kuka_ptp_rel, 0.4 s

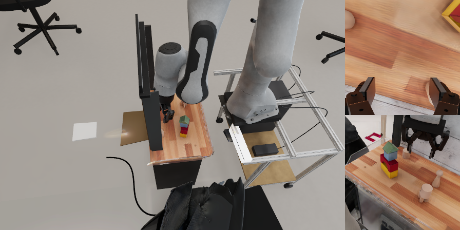R joints -19 10 22 -166 17 181 101, 361 7 66, 11 6 -99, -33 94 2, 59. Camera 396 537 819, -8 -57 -82, -99 14 1

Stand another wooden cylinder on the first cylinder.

PTP_REL {A1 3.44, A2 3.28, A3 1.09, A4 0.28, A5 -0.32, A6 4.66, A7 5.38}
